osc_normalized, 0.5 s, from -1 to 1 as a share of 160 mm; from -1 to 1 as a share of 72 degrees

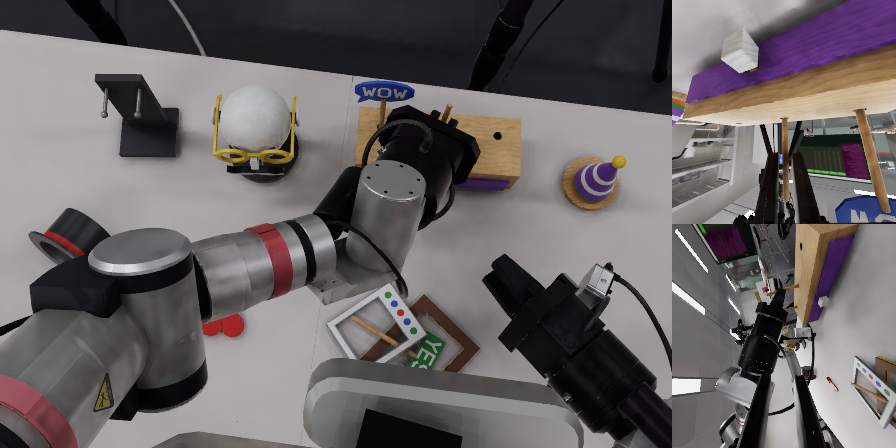R 284 -155 166, 68 71 -18, -34 9 -94, 22. L 483 -81 116, 75 -27 -60, 34 94 0, 12. Camera 129 11 934, 24 3 -97, 13 -99 0

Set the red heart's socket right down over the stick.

[0.000, 0.000, 0.000, 0.000, 0.000, 0.000, 0.48, -0.040, 0.011, 0.034, 0.000, 0.000, 0.000, 0.44]
